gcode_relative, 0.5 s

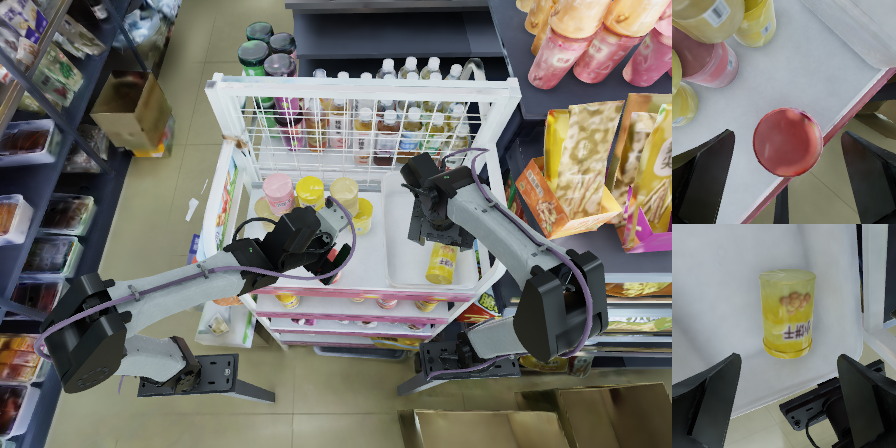R 236 -267 131, 21 -33 -92, -35 -90 25, 79. L 233 -11 126, 47 -60 -65, -79 -62 0, 86. Camera -101 -22 896, 46 -1 -89, -5 -100 -1

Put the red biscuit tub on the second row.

T1 G91 G1 X0.3 Y0.4 Z0.2 A0.2 B0.0 C0.0 S78.6
T2 G91 G1 X-2.3 Y2.8 Z-48.8 A0.9 B0.3 C0.2 S87.0
